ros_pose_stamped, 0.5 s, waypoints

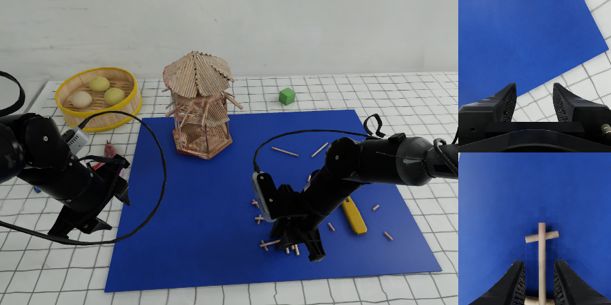R 255 -41 22, -12 39 -92, 97 23 -3, 18. L 277 251 107, 18 -12 -98, -82 54 -22, 42. Camera 27 60 535, 66 -2 -75, -3 -100 0
right_pose: {position: {x: 0.2552, y: -0.0410, z: 0.0219}, orientation: {x: -0.608, y: -0.766, z: -0.117, w: 0.169}}
right_gripper: {position: 0.0175}
left_pose: {position: {x: 0.2774, y: 0.2514, z: 0.1071}, orientation: {x: -0.471, y: 0.875, z: -0.098, w: 0.049}}
left_gripper: {position: 0.0416}

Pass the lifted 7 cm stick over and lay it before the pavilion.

right_pose: {position: {x: 0.2551, y: -0.0407, z: 0.0219}, orientation: {x: -0.609, y: -0.767, z: -0.114, w: 0.167}}
right_gripper: {position: 0.0000}
left_pose: {position: {x: 0.2774, y: 0.2515, z: 0.1071}, orientation: {x: -0.471, y: 0.875, z: -0.097, w: 0.049}}
left_gripper: {position: 0.0404}
